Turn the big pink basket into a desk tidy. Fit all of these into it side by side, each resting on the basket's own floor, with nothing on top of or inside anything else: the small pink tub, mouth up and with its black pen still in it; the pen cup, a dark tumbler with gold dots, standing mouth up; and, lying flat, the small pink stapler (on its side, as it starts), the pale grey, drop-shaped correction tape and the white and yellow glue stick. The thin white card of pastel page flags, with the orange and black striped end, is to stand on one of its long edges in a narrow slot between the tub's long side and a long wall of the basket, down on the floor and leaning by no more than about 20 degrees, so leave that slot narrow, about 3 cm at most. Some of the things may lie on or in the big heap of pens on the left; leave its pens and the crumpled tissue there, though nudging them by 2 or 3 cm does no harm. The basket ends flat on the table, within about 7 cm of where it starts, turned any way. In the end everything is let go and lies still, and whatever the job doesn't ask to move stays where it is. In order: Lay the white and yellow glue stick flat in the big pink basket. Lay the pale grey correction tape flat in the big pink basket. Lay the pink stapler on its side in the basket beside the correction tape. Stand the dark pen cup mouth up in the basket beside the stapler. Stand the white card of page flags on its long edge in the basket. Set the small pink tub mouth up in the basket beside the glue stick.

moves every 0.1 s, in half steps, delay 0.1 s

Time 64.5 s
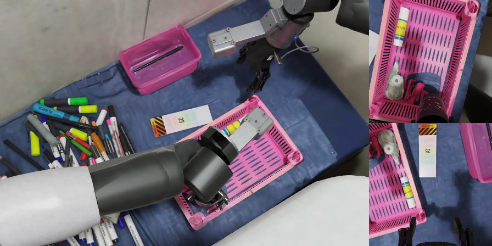C569 R536688349475597494475500597066e620607313 L514696283502600500573499431058e440606257

L498530503
L497528501
L502524497
L501520498
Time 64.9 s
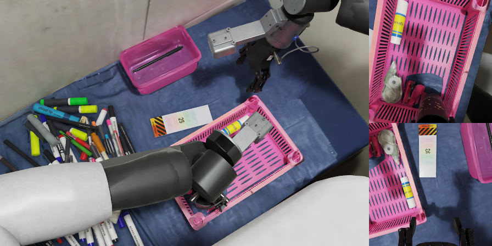C569 R536688349475597494475500597066e620607313 L513701284500600500573500432058e443606259

L502516497e508496507
L502514497e509492508
L499512502
L499514502
